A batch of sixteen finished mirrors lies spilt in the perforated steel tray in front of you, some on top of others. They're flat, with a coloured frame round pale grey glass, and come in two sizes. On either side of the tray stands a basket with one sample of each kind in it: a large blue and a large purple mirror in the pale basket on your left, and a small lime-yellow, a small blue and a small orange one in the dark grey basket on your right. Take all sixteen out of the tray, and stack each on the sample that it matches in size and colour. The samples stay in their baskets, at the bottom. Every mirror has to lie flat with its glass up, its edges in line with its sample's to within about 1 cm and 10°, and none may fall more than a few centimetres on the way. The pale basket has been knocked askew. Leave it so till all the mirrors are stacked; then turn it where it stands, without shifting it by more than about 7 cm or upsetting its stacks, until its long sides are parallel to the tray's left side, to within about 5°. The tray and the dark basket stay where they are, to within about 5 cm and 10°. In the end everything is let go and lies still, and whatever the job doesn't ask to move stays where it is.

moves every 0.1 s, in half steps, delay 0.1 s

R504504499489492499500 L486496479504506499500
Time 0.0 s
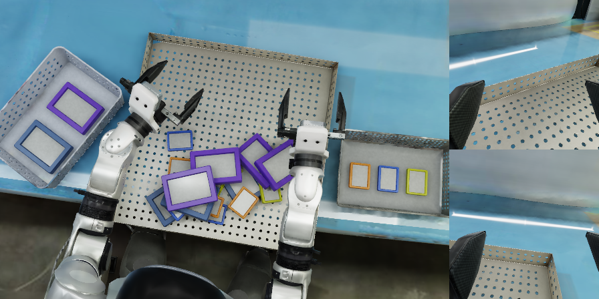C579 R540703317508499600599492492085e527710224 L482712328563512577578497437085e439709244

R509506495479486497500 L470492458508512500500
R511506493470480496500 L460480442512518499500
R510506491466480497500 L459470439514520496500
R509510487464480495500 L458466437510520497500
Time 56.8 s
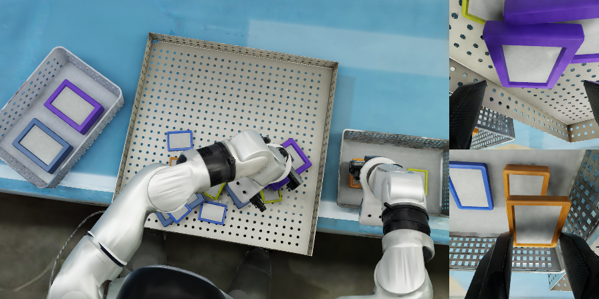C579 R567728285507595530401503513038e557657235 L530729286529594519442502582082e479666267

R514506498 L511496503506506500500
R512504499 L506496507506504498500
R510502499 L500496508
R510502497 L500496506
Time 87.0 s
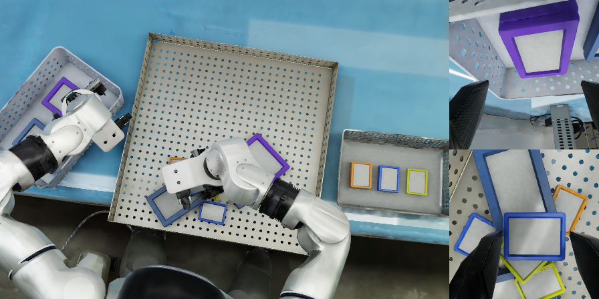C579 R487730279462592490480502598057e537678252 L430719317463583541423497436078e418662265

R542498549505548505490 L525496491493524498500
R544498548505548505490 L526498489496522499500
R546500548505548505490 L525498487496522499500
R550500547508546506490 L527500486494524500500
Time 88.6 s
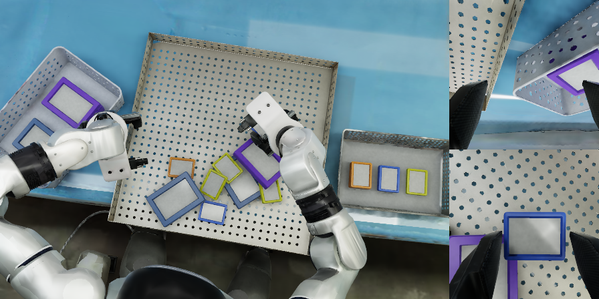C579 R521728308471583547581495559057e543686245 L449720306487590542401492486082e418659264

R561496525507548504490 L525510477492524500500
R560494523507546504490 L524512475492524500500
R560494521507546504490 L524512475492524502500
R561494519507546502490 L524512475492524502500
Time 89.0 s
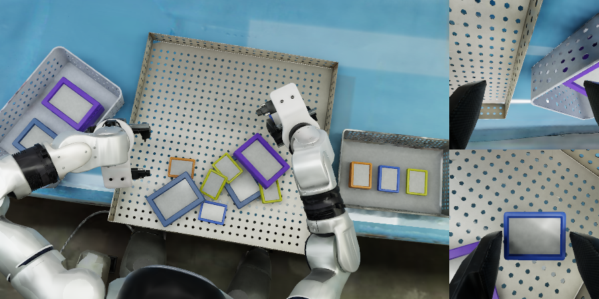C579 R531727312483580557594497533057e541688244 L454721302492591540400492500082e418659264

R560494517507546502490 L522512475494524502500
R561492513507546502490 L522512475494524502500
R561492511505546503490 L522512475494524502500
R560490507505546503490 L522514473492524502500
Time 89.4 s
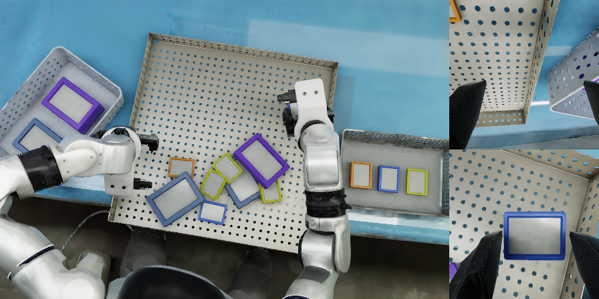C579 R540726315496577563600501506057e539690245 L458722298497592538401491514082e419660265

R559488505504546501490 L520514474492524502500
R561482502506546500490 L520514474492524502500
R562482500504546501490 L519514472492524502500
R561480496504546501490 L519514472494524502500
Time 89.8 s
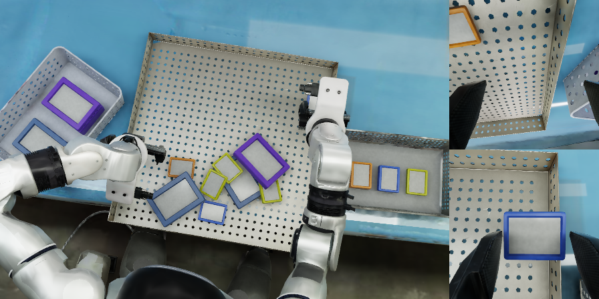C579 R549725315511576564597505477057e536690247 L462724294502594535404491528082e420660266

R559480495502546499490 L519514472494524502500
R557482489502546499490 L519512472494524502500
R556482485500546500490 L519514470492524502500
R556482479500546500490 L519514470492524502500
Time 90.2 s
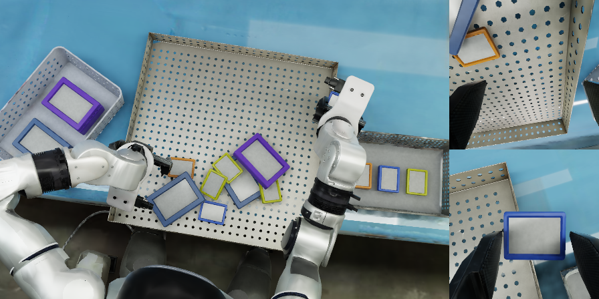C579 R558723313525577559587509451057e533689249 L465725290506594532409492541082e421661267

R556480477500546500490 L519514470492524500500
R554482471500546500490 L516512469494524500500
R554482469500544500490 L516512469494524502500
R553482465498544501490 L518514468492524502500
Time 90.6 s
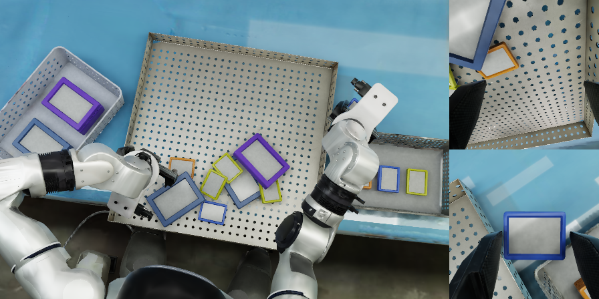C579 R566723308536580549569512429057e532688250 L469727286511595529416493553082e423662268

R554480463498546501490 L516514469492524502500
R549486458496546501490 L515514469492524502500
R548490454496544501490 L514512467494524502500
R545494451496544501490 L516512467494526502500
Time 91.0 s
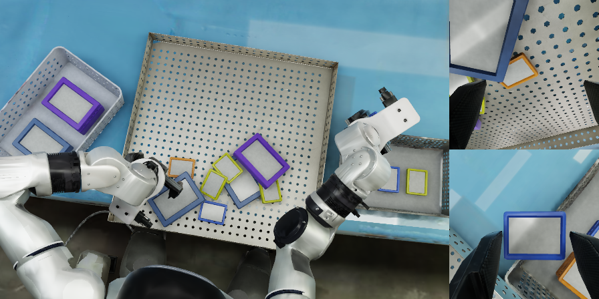C579 R574723300543583535546513412057e531686251 L472728281514596525424495565082e424663269

R544492449496546501490 L516512467494526500500
R540498448494546502490 L514512467492524500500e507518504
R538500448494544502490 L512512468494524502500
R526496466495528497490 L510508477496516501500
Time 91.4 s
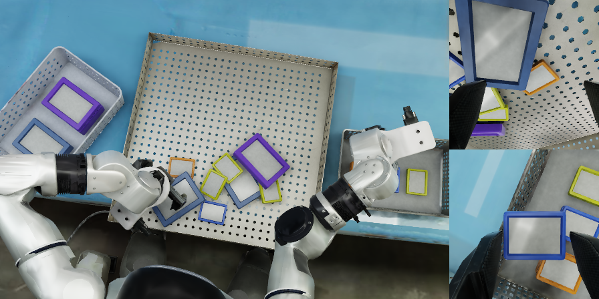C579 R579726291545587519518512402057e531686252 L475730276518597519434497575082e426665270

R522496473497524497490 L509506481496514501500
R522494473497524497490 L506508478494512502500
R524496473497524497490 L506508478494514502500
R520492480497516495490 L504508482496510501500
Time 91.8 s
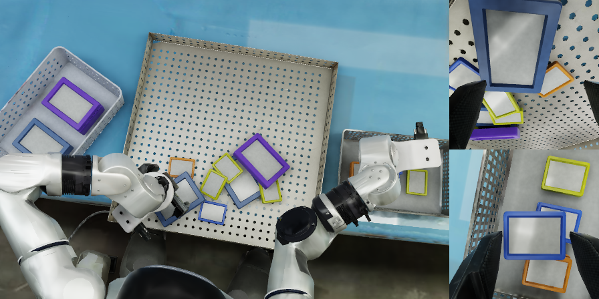C579 R581728285543590511503511401057e531686251 L476730274519597518439497580082e427666271

R519490485496514493490 L504506482496510501500
R519490485496512493490 L502506483496508499500
R519492487496512493490 L501508481494508500500
R519490487498512492490 L502508483496508501500
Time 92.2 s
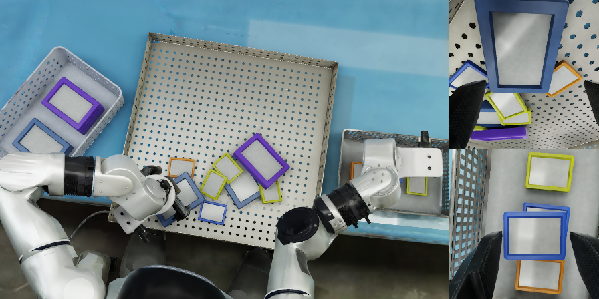C579 R581730283542591507494510401057e531686251 L477731273520597517443498582082e428666271

R519490485496512493490 L502508483496508501500
R519490485496512493490 L501508481494508502500
R518488489496508493490 L498508484494504502500
R517486495497502490490 L496506486495502503500
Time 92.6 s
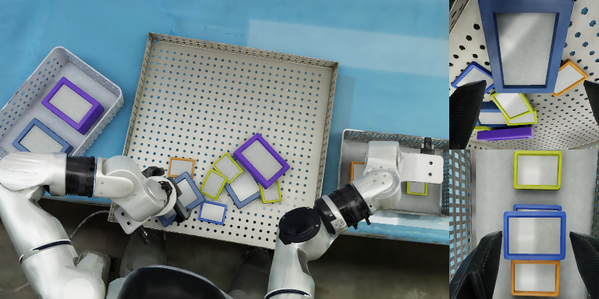C579 R582731280540592503487509401057e531686251 L478731271521597516446498584082e428667271

R516482498497500488490 L497506488
R516482500497498488490 L497506488
R516482500497498488490 L497506488
R516482500497498488490 L497504490
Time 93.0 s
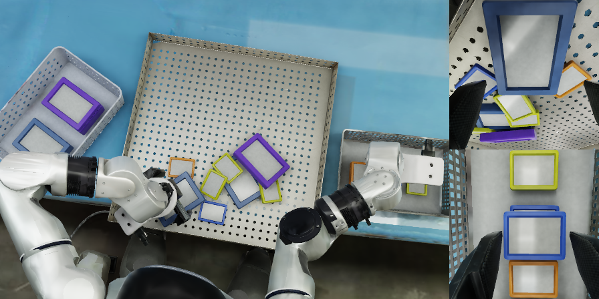C579 R582731280541591503487509401057e532686251 L478731271520597515446498584082e429667272

R512486499498500492490 L498502492
R508490500 L498502494
R506494498
R502496499
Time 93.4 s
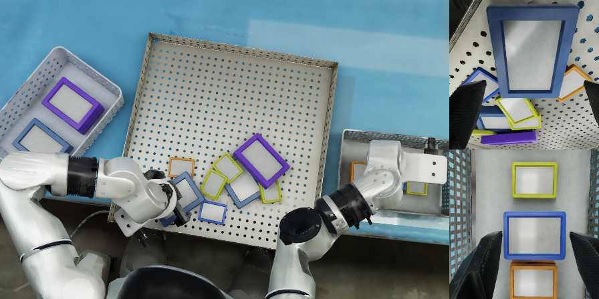C579 R584730280544590502487509401057e532686251 L477732270520597514446499584082e429667272

hold
hold
hold
hold
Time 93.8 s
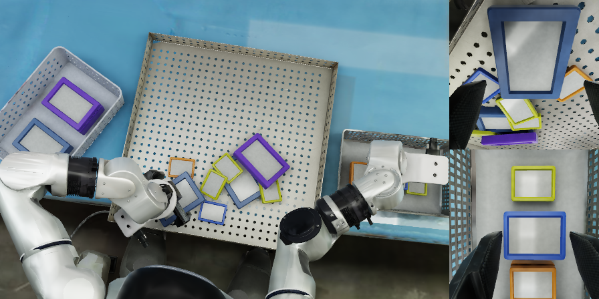C579 R584729280544590502487509401057e532687251 L477732270520597514446499584082e428668271

R499516502 L500518500501500496500
R501532502 L499536498
R500536500 L501538504
R502530499 L503530510
R504520499 L503522510
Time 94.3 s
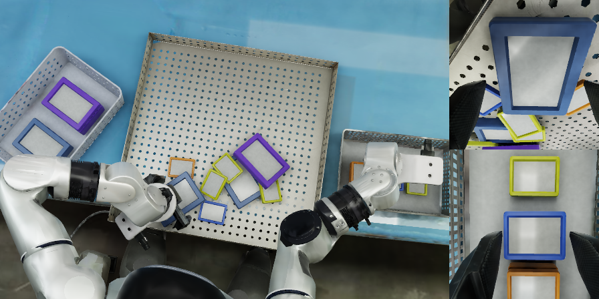C579 R584734280544590502487508401057e532688250 L477738269521597513446501584082e428671271

R502516499 L500516508
R504508499 L500508506
R504504499 L499502504
R503502497
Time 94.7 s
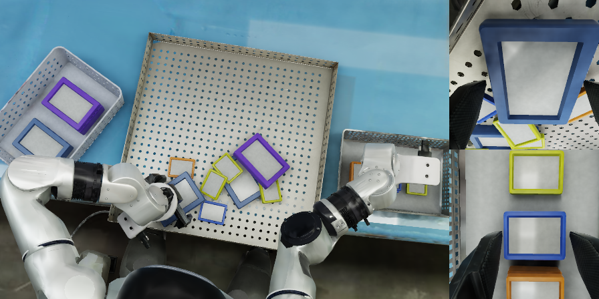C579 R583736280544590502487508401057e532689249 L478739269521597514446500584082e429672271

R503500497
R503500497499500498514 L501500502499502498469
R503500497499500498511 L501500502499502498469
R501500498499500498508 L499500502500500500482
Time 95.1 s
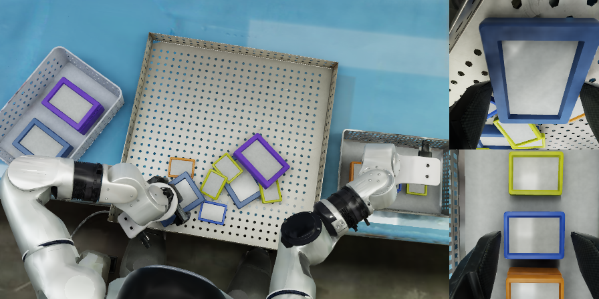C579 R584736280544590502487508401067e533689249 L478739269522597513447501585065e429672271

L499500502502500499487
L499500502500500500487
L499500502500500500487
R498492501 L499490502
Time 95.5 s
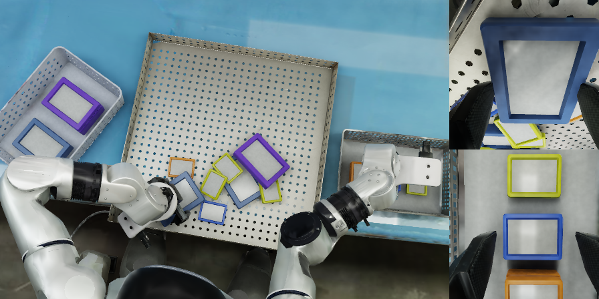C579 R584736280545589502487508401067e532689249 L478739269523597513447501585065e428672271

R498484501 L499480502
R501468502 L502460499
R499454502 L507446496
R499452502 L505444495
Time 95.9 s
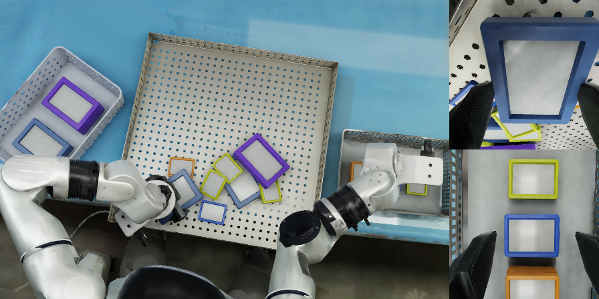C579 R584731280545589502488508401067e532688250 L477734271522597515446499584065e428669271

R500454500 L504448493
R498472501 L504466493
R500486500 L505484495
R500496500 L505494497
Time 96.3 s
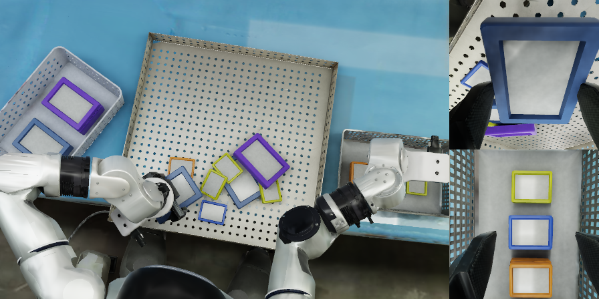C579 R584726279545589501488507401067e532685252 L477728270522597514447500585065e427665271

R499496502 L504496499
R501496502 L504496499
R501496502 L504496499
R499498504 L504496499
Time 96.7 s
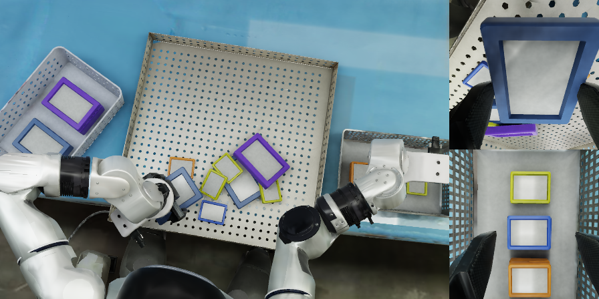C579 R584726279545589501487507401067e532685252 L477728270522597513447500585065e427665271

L502496499
L502498501
hold
hold
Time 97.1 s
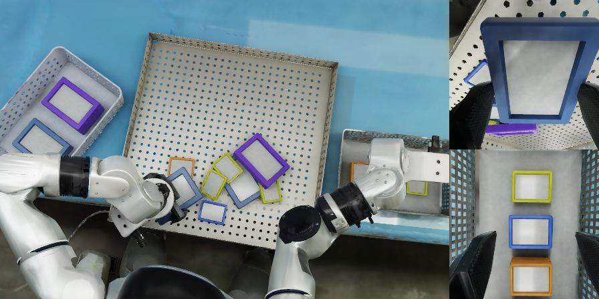C579 R584726280545589501488508401067e531685252 L478728270522597513447501585065e427664271

hold
R499494511498488494500 L495500503500494500490
R496488522496476486500 L490498509500490500490
R492484533493464481500 L483496513499484502490
R489484536490460480500 L480496512499482502490
R488484539490458478500 L479496514499480502490
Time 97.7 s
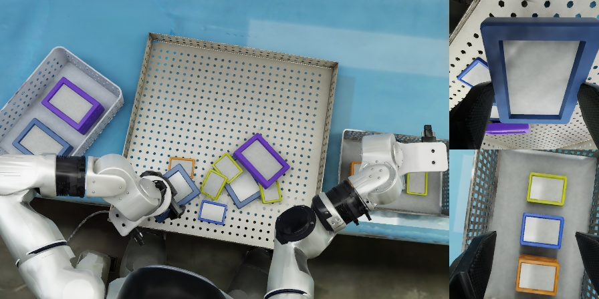C579 R583723285551585508505507400067e530686252 L475727272520597515440500580065e425663270

R484486540492456477500 L477496514498480501490
R482488542492458477500 L477496514498480501490
R481488544494458479500 L479496514498480501490
R479492545494458479500 L478498510496480501490
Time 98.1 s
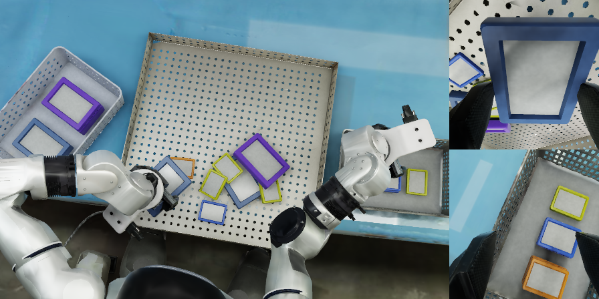C579 R581720293559578519530501405067e529688251 L472726275518597517431500573065e422662268

R477496544492456479500 L476498511497478503490
R474496542492456479500 L476498513497478503490
R474498540492458479500 L476498513499478502490
R474500536492458479500 L475498513498480501490
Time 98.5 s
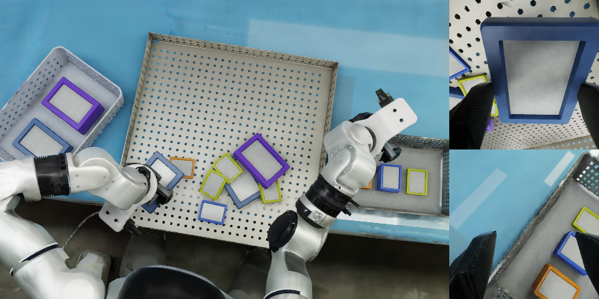C579 R576720301561572533554492416067e529690250 L468725278515597518423500564065e420660266

R474498536494460479500 L474498511498480501490
R473500532493458481500 L476498511496480501490
R473500530493460481500 L478498510496478501490
R474502526493460481500 L475498513499478502490
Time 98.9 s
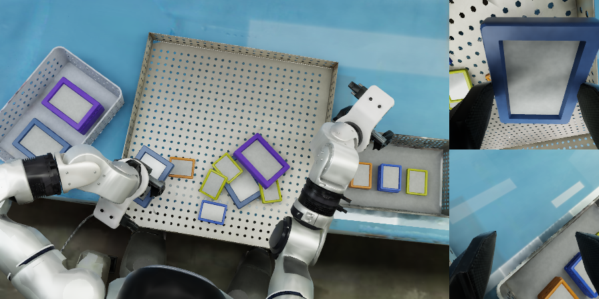C579 R572720307559567545572482433067e530692248 L464724280512597519416500554065e418659264

R469504525493458481500 L475496513499478502490
R469504523493458481500 L474498511498480501490
R468504521491460482500 L474498511498478501490
R468504519491460482500 L472498512498478501490
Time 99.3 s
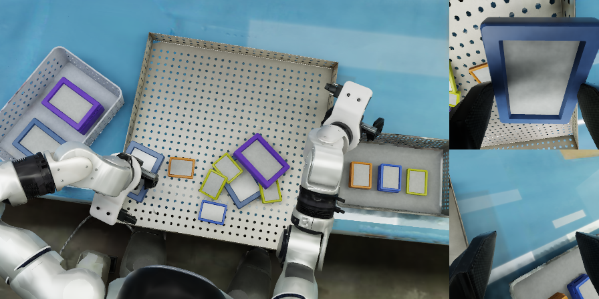C579 R566721311553563557584470455067e533694245 L460723283509597520410499543065e416658262

R469504515491460482500 L474498511496478501490
R468504511491460482500 L472498512496478501490
R466504511491460482500 L472498510499478502490
R467502509491460484500 L470498510499480502490
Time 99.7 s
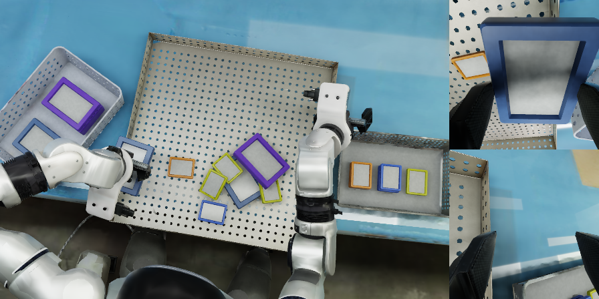C579 R560722314545561565588457480067e536694243 L456722286507598521405500532065e415657260

R469502506491460484500 L472498510498480501490
R468502504491462484505 L470498510496478501490
R466502503490462484505 L469498508496478501490
R467500501490462484500 L469498508496478501490
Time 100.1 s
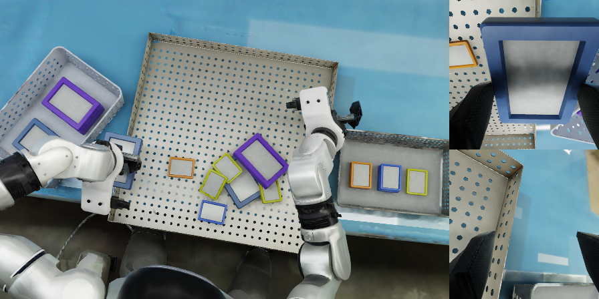C579 R555723314535562570584447505071e541693240 L451721288504598521402500520065e414656258

R468498498490462484500 L469498508499478502490
R465494499491462484500 L469498508499478502490
R464492497491462484500 L470498510498478501490
R464490495491462484500 L468500511498478501490
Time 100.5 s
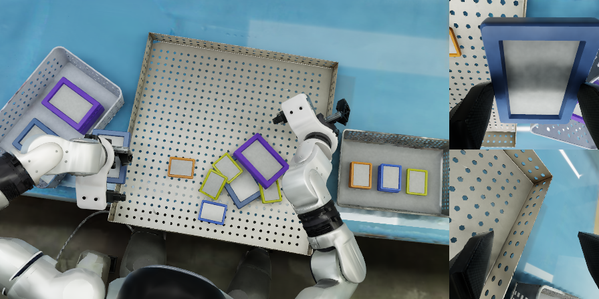C579 R549724313524565572574439530072e545690239 L447720290501598521400500508065e413655257

R465488495491462484500 L467500509498478501490
R463488493490462484500 L469500506498478501490
R465488493490462484500 L469498508498478501490
R464488491490464484500 L467498509498478501490
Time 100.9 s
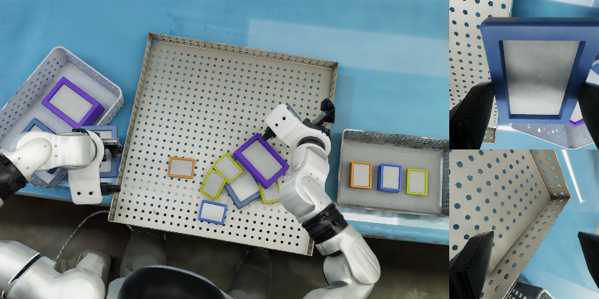C579 R542724311514570570556436553072e549686238 L442719293499598521400500496065e412654255

R464488489491464484500 L467500509496478501490
R461486488491464482500 L467500507496478501490
R461486486491462482500 L467500507498478501490
R461484486491462482500 L466500505498478501490
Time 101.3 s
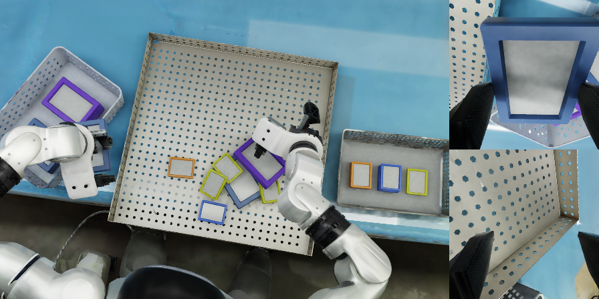C579 R536725307507575566533436569072e552681238 L438718295497598520401500484065e411654255

R460486484491464484500 L465500507498476501490
R458484482491464484500 L465500507498476499490
R458484482491464484500 L465500507498476499490
R459484480491462482500 L464500505498478501490
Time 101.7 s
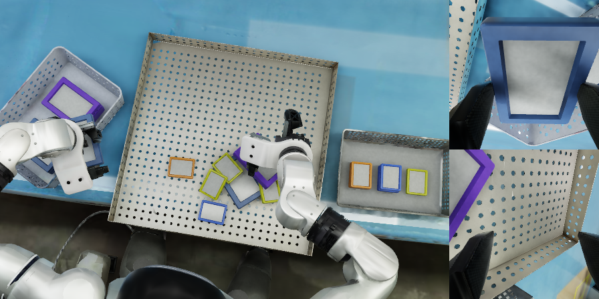C579 R529724302501581559508441580072e553676240 L433718297495598519404501472065e411654254

R459486480491462482500 L464502505498478501490
R457486478491464482500 L464502504498478501490
R456488477491464482500 L464502505500476500490
R456490475493464481500 L464502505500476500490
